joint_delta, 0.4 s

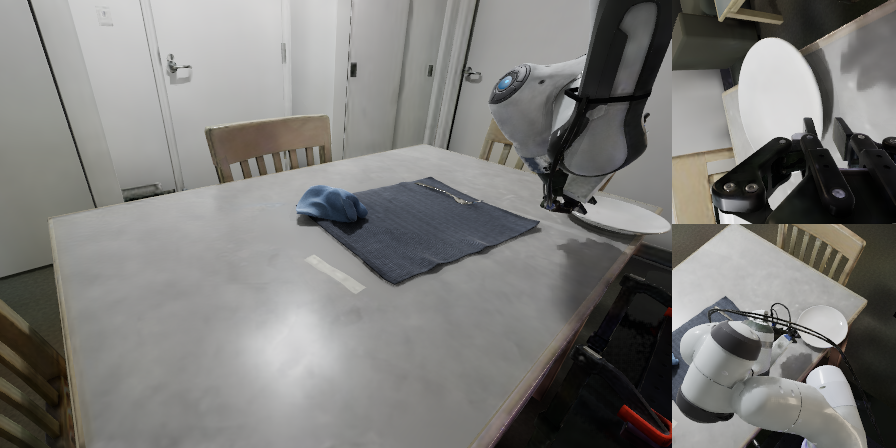R joints 51 44 -61 -149 -23 154 34, 316 -269 65, -33 -70 -63, 21 60 -77, 22. Camera 190 518 312, 66 -59 -47, -64 -76 5

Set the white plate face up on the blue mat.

R517516481506489510523501
